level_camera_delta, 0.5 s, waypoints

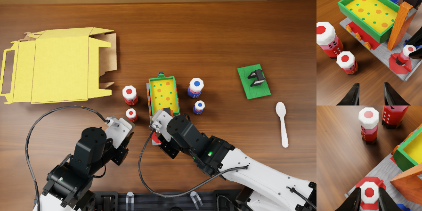R 5 817 180, -54 74 40, 61 1 79, 19. L -95 780 170, 47 64 61, 78 1 -62, 27. Camera 917, 0 95 31, 100 0 0

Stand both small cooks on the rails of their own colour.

R502503501500502500486 L500500500500500500499
